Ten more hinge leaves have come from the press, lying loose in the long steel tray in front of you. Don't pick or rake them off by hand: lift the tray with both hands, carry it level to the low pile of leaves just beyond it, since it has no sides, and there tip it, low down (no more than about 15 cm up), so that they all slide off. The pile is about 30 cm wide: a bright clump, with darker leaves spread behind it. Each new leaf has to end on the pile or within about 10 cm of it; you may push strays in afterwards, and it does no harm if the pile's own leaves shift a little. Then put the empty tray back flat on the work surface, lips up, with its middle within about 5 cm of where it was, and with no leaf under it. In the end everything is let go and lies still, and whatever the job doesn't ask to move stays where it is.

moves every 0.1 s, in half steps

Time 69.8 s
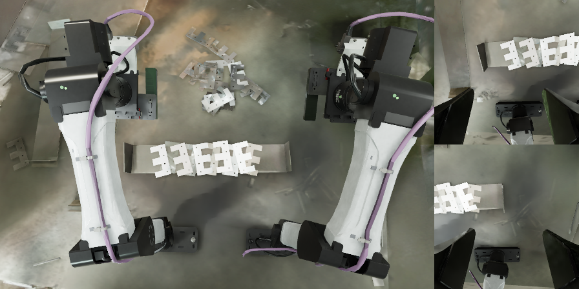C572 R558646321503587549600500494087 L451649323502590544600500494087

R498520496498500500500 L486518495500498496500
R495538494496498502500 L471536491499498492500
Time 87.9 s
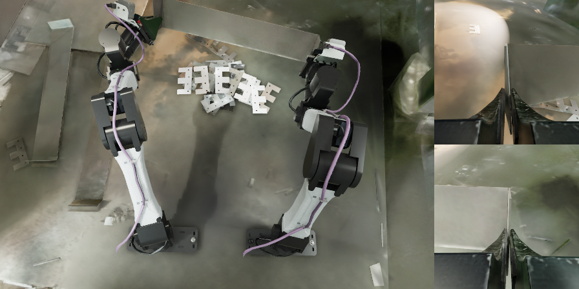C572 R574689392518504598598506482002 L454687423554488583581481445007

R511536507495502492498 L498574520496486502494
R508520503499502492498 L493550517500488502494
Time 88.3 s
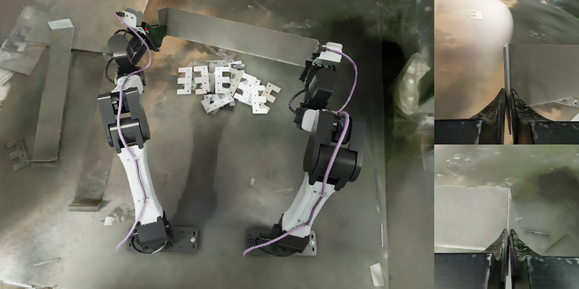C572 R575694392519507598598502481002 L455697424552491585582478448006

R498484504 L485486507508492503494
R498486502 L486484505508494503494
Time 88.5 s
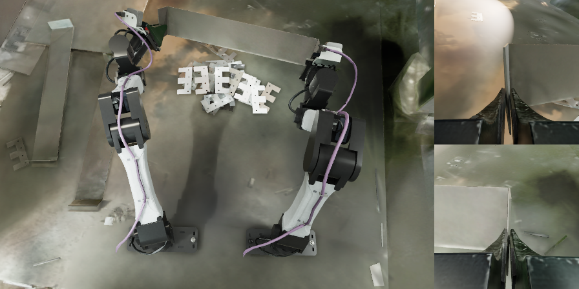C572 R575693393519505598598502481002 L456696424551490585583479448006

R496492502 L486488503504496502494
R496498500 L486494501
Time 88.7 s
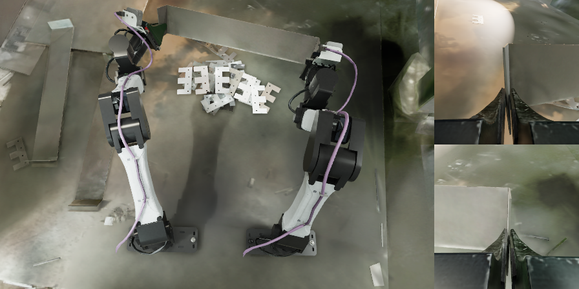C572 R575692393519504598598502481002 L455695425551489585583480448006

L488496501
R498504498 L488498501
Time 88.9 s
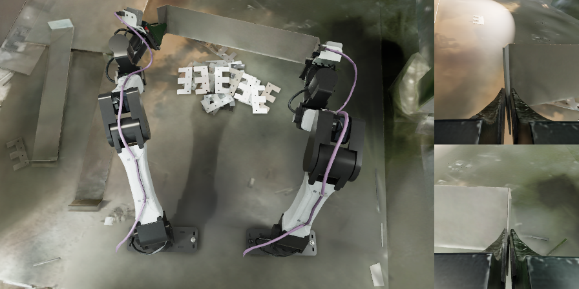C572 R575692393519503598598501481002 L455695425551489586583481448006

R498504498 L490498501
R498504498 L490498501
R498504498 L490498501
R500504498 L492498501
R500504498 L496500500
R500504498
R500504498
R496496480488498503498 L492496475492498501495
R493488464480498504498 L486494451484496501495
R489482445470496505498 L481494423474494504495
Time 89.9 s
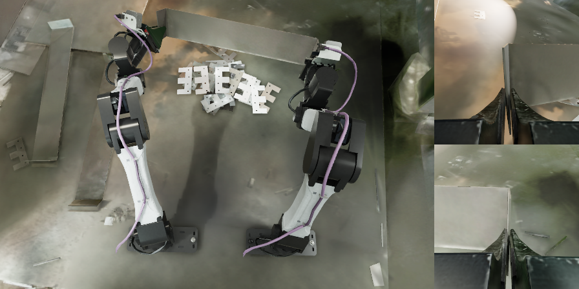C572 R574693392518509598598500482002 L454698422549494587584478451006

R486474429466494507498 L478476408470494505495
R485470421468494507498 L477456402470494507495
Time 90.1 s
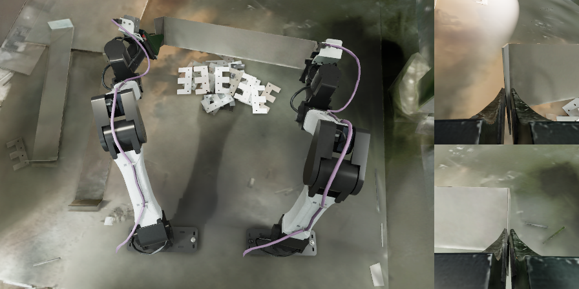C572 R573690388517516597599500483002 L452698415547501588585475454006

R490478437477496508498 L485458425480498506495
R488496435473496508498 L487480419474498504495
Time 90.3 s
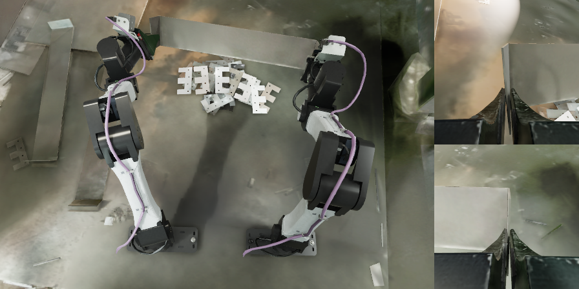C572 R571684385515518597599500485002 L450692411546504589587476456006

R488518429464496507498 L486506409468498503495
R486530415455494508498 L484524389458496504495
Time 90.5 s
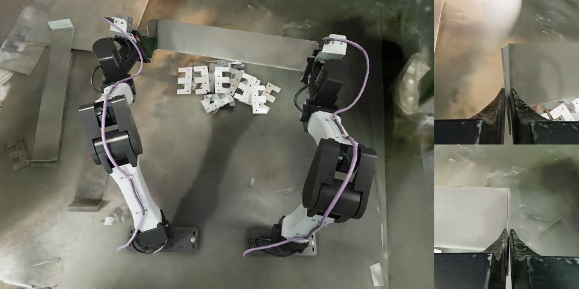C572 R570684381513524596599500486002 L449692405544510589588474459006

R491528424461496508498 L490520409464498501495
R491524422463496507498 L492512406466498501495
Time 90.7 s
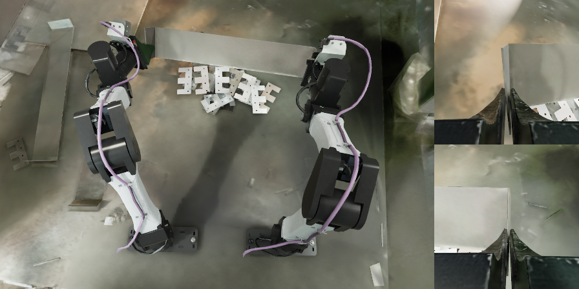C572 R569684377512532594599500487002 L447692400543517589588472462006

R491524420463496507498 L491514400466498501495
R488526413457494508498 L488518385460496502495
